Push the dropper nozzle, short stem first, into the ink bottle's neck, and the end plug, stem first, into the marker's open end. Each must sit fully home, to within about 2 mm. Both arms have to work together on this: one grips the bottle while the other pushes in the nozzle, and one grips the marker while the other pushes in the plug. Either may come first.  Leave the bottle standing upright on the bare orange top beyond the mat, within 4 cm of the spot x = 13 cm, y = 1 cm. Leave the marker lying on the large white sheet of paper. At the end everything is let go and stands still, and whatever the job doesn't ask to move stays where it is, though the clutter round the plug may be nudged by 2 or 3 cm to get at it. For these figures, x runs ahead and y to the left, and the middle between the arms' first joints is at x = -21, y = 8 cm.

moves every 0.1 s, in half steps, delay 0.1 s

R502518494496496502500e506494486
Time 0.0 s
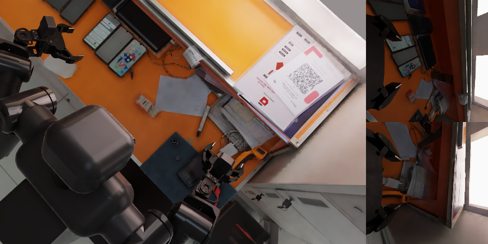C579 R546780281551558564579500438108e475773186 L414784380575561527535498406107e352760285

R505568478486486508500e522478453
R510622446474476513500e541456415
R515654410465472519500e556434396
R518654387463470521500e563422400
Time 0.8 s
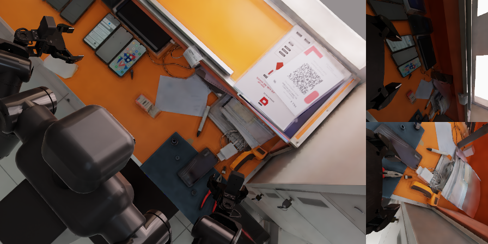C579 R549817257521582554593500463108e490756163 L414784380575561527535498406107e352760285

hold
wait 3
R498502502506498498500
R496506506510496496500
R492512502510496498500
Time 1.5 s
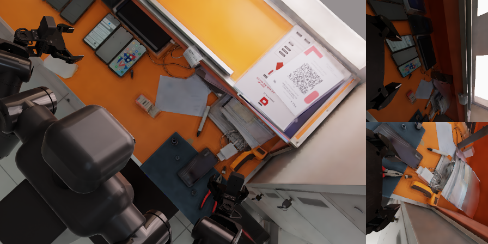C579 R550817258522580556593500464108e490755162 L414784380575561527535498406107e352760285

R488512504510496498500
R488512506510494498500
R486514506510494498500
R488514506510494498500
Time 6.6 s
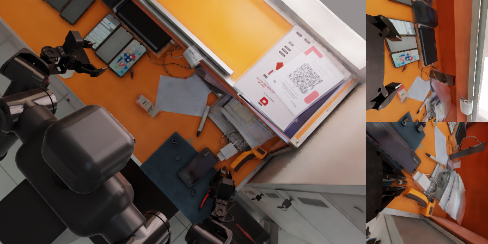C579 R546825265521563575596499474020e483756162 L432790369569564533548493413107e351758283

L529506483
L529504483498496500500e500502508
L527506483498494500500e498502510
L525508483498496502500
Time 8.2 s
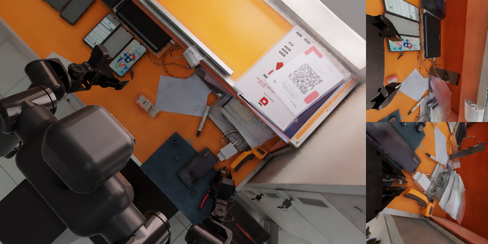C579 R546825265521563575596499474020e483756162 L451796358562569537560489420107e358765287

L527510483496496502500e510510514
L527510485496496502500
L527508485
L529506481498496500500e512508506
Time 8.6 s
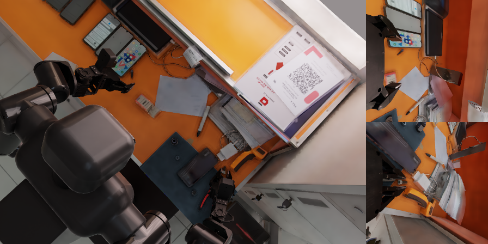C579 R546825265521563575596499474020e483756162 L455798355560570538563488423107e361768288

L527508483498494500500e506506510
L520508487
L520508487496498500500
L522508487496496502500
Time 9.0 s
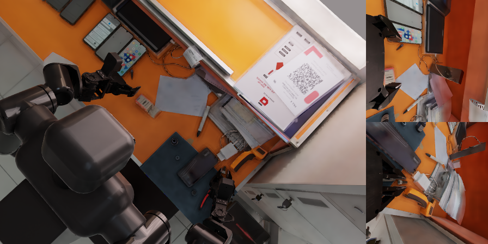C579 R546825265521563575596499474020e483756162 L460799352559571539565488425107e363769289

L529508483496494500500e512508514
L529506483e501504520
L525512485498496502500
L527508483
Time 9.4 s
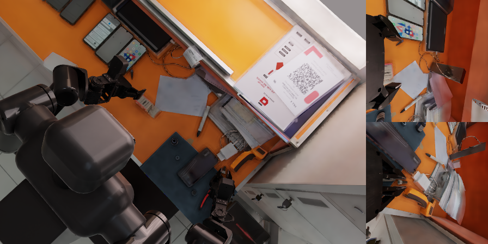C579 R546825265521563575596499474020e483756162 L464801350557572540568487428107e366771290

L529508481496496500500e512508514
L521508485e499502526
L520510487498498502500
L525508485498496502500
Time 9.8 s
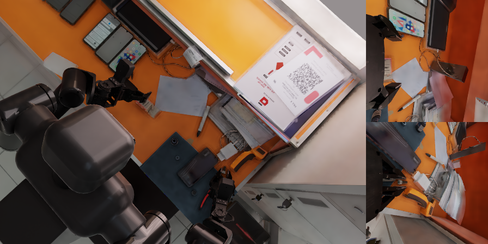C579 R546825265521563575596499474020e483756162 L469802347555573541570486430107e368772292

L529508483496496500500e513508516
L527508483496496500500e505506524
L525510485498496502500
L529508481496496502500
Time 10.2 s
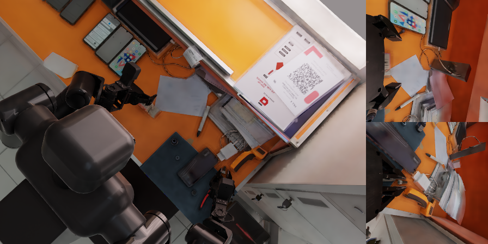C579 R546825265521563575596499474020e483756162 L473804344553574541573485433107e371774294

L529508481496496500500e515508517
L523506485498496500500e499502530
L518510487
L525508483498498502500
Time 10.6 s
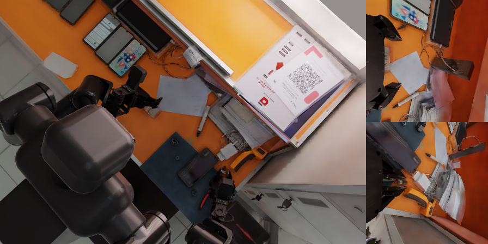C579 R546825265521563575596499474020e483756162 L478805341551575542575485436107e374775296

L527508483496494502500
L529508483496494500500e515506521
L527508483e509504532
L525510483498498502500
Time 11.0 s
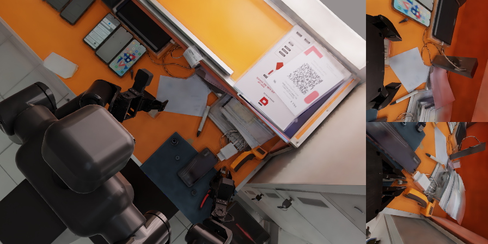C579 R546825265521563575596499474020e483756162 L483806339549576542578484439107e378777296

L527508481496496502500
L522506487e515504519
L520506487498496500487e509502528
L522508487500496502487
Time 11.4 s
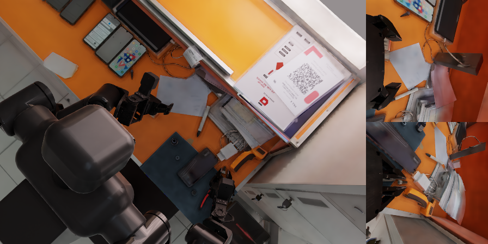C579 R546825265521563575596499474020e483756162 L487808336547577542580483442106e382778298

L527510481498496502490
L527508483496496500500
L527508483496496500500e522504515
L527508485498494502500e521504521
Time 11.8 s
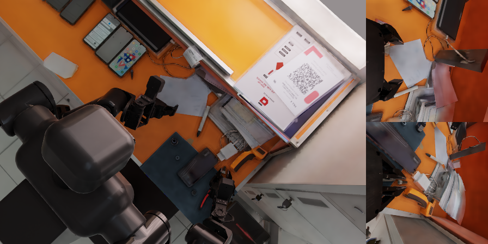C579 R546825265521563575596499474020e483756162 L492809333545578542582483445095e386779299

L527508483
L523506485498498500500
L520506487498496500487
L522508487498494502487e524504511
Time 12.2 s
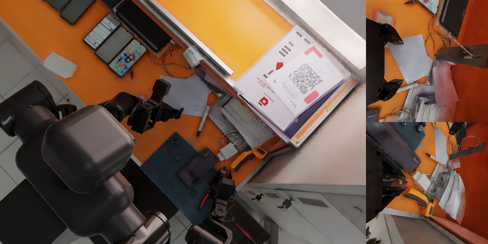C579 R546825265521563575596499474020e483756162 L496811330544579543583483447093e390779301

L525508481496496502490e526502515
L527508485498496502500
L527508483
L527508481498496500500
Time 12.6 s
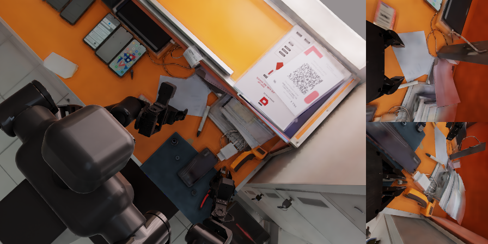C579 R546825265521563575596499474020e483756162 L501812327541580543585483451082e395780301

L525508483496494502500e526502511
L520506487e521500521
L522506491500498500487
L522508487498496500487
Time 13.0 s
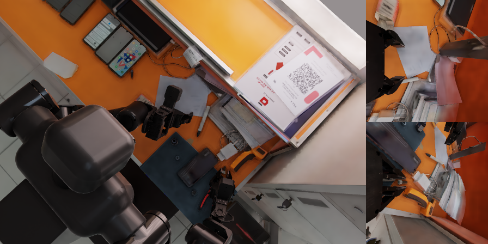C579 R546825265521563575596499474020e483756162 L506814324539581543587482454081e400780302

L525508481498496502490
L525508483498496502500e530498511
L527508483498494502500e529498517
L526508487498496502500
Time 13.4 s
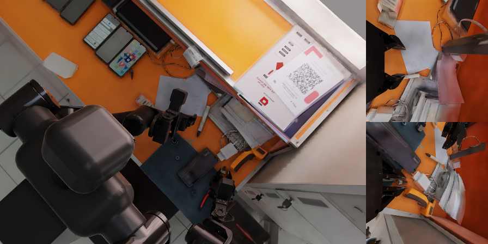C579 R546825265521563575596499474020e483756162 L510815321537583543589482458069e405780301

L527508483498496500500
L520506487
L519506485498498502487e522498515
L518506489498496502487e523496523
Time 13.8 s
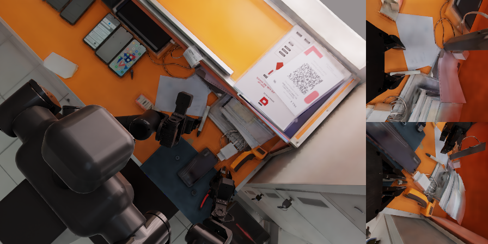C579 R546825265521563575596499474020e483756162 L514817318535583543590482461068e410780301

L518504493500498500490
L514504490498498500500
L514504490
L512504492e517496517
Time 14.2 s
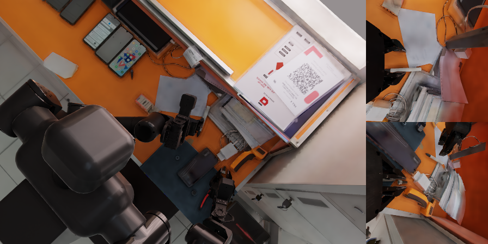C579 R546825265521563575596499474020e483756162 L518818317534584542591482463056e414779303

L512504492500498500500e517496523
L510502496
L508502492500498502500
L508502494
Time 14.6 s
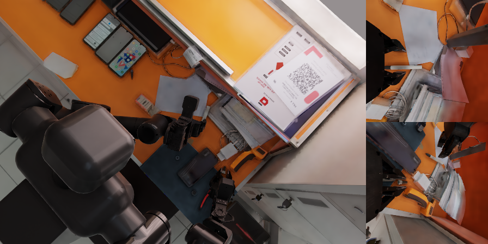C579 R546825265521563575596499474020e483756162 L520818316533584543592482464056e416779305

L508502494e513496518
L506502496e513494524
L506502498502500500500
L506504496
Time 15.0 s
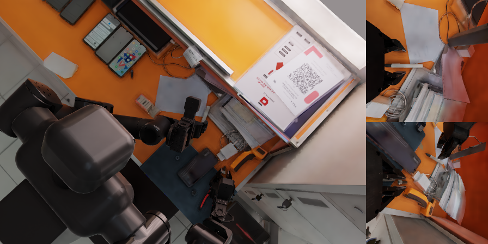C579 R546825265521563575596499474020e483756162 L521819315532585542592482465056e419778307

L508504496498498500500
L508502494e515494517
L508500496e515494521
L506502500502500502500
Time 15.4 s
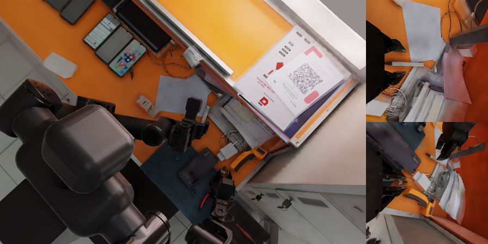C579 R546825265521563575596499474020e483756162 L522819314532585542592482466056e420777308

L506502496
L506502494
L504502496
Le507496516
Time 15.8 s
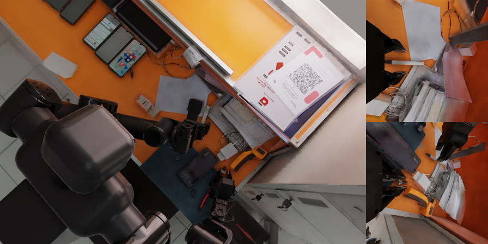C579 R546825265521563575596499474020e483756162 L523820313531585542593483466056e422777309

Le507496516
hold
hold
hold
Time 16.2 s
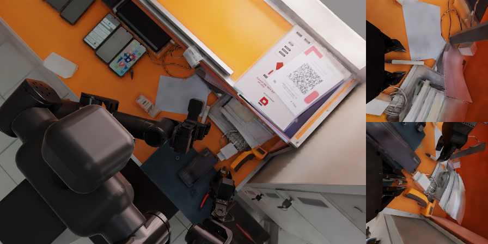C579 R546825265521563575596499474020e483756162 L524820313532585542593482466056e423776311

hold
L502506502500498500494
R498500498 L504510504500500500494
R496500498498500502500 L508510504500502500491
R496500496 L508510506500502500494
L508512506500502500490e509492522
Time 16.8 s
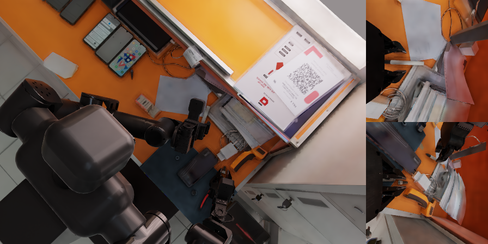C579 R546825265521564574596500474020e483755162 L524822314531585542593483466048e423776311

L510512506500502500493e511492526
L510510508502502498490
L508510506500502498493
R500498500500500502490 L504508504500502500478
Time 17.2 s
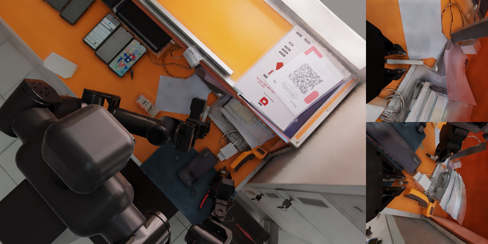C579 R546825264520564574596500474020e483755162 L526824315532585541592482465037e425775314

R500498500500500502490 L502502502500502500481
R500498500500500500483 L502498500500500500471e507494520
R500498502500500500486 L502498500500500500480e507492522
R502498502500500500487 L504496502502502498488
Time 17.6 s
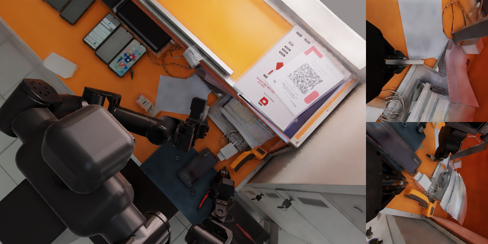C579 R546825264520564574596501474014e483755162 L526825315532586541592483465013e425775316

R502498502500500500487 L500498502500500500488
R500474504 L498474500500500500488
R498448504 L496450498
R492446512504486490490 L494450496502516498490
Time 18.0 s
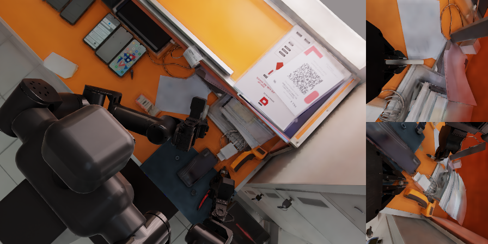C579 R545822264520565574596501474014e484754161 L525822315531585542592483465013e425774318

R485462518507472482490 L488466496502532500490e480486561
R479474521507468482490 L482474495504538500490e476484571
R475476523507468484490 L482470493506540498490
R473476523507468482490 L480472489506540500490
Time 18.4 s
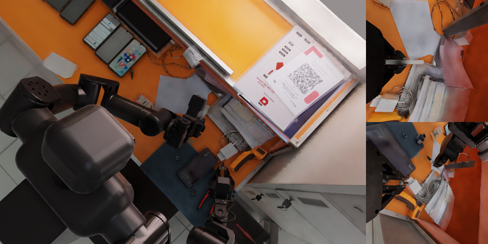C579 R543814268513559580599491491014e488751158 L523815314539585535583484446013e422772328

R475476523507466482490 L478474491506538500490
R475476523507466482490 L478474491504538500490
R477474525507468482490 L476476491504540500490
R475474525507468482490 L478474493506540500490
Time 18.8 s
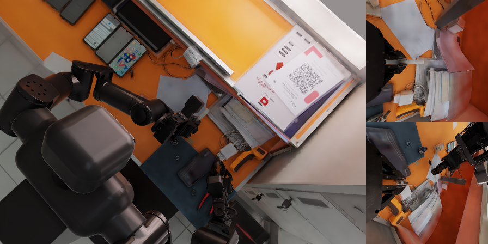C579 R538809273501554584597478513014e494748158 L518810312547584526565487425013e417768338

R477474525507466482490 L478474493506538500490
R477474525507466482490 L478474491504538500490
R479474525507468480490 L476476491504538500490
R477472525509468480490 L476476493506538502490
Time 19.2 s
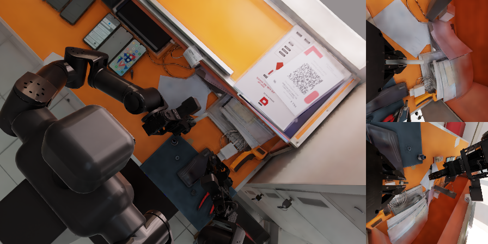C579 R533803278488551585587465534014e501747159 L514806310553583514541489410013e414762347

R477472525509466482490 L476476493506538502490
R479474525507466482490 L478476493506538500490
R479474525507468482490 L476476495504538500490
R477472525509468482490 L474476493504538502490
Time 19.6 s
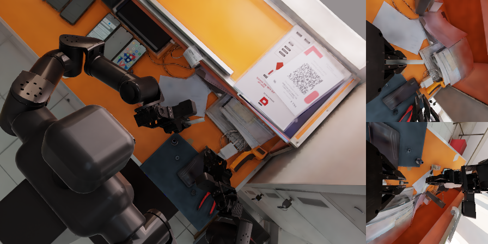C579 R529798282475549583572452550014e509746162 L509801308555584502515493401013e413755355

R477472525509466480490 L476476495506536502490e499470524
R481472525507466480490 L476476491506536500490e501472520
R481472527507468480490 L478474493504536500490
R479470527509468480490 L478474495504538500490
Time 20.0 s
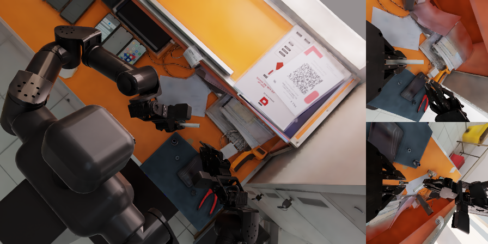C579 R524793287462549578552441562014e516747167 L504797306553584490487496401013e413749360

R477470525509466482490 L478472497506538500490
R481472525509466482490 L478472495506536500490
R481472527509468480490 L478472493504536500490
R489480520506482488490 L488482498502522500490
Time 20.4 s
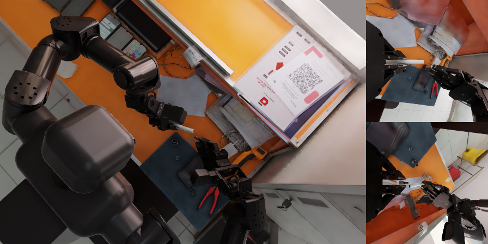C579 R520788291451551571528432568014e522749174 L499792304548585479461499408013e414743364

R496490510502494496490 L498492502
hold
hold
hold
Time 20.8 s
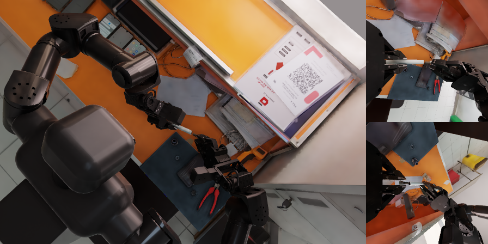C579 R519786293449552569522430568014e524750177 L499791304547585477455500411013e414740365

hold
hold
hold
hold
hold
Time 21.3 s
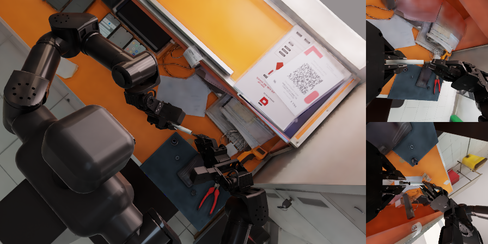C579 R519786293449552569522430569014e524750177 L498791304547585476455500411013e414740365

R498500502500500498490
R498498504498500494490
R492500506
R488502508
R484504507
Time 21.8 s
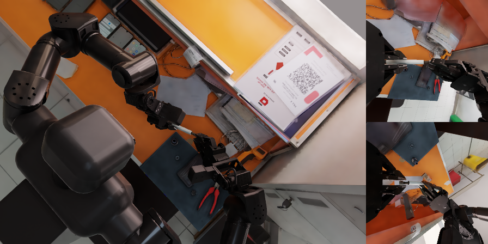C579 R518786294450553568520430569014e524750177 L498791304547585476455500411013e414740365

R482504509
R482504507
R484504507
R488504506
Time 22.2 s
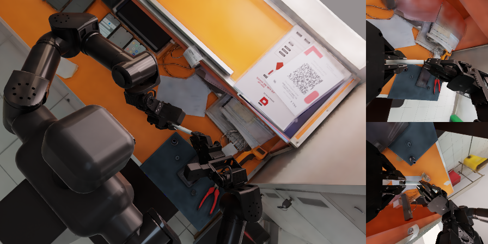C579 R514786296450554568520431569014e523752178 L498791304547585476455500411013e414740365

R488504506
R490504506
R488504506
R490502506
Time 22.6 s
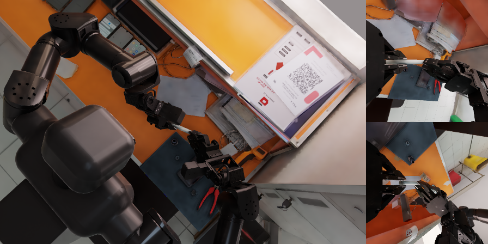C579 R512787297450554568520431569014e522753178 L498791304547585477455500411013e414740365

R492500504
R494500502 L502496496
R494500502 L502496496
R494498502 L502496496
R494498500 L502496496
R494498500 L502496496
R494498500 L502496496
R494500500 L504496496
R494500500500500500514 L504496496
R496498500500500500508 L504496496
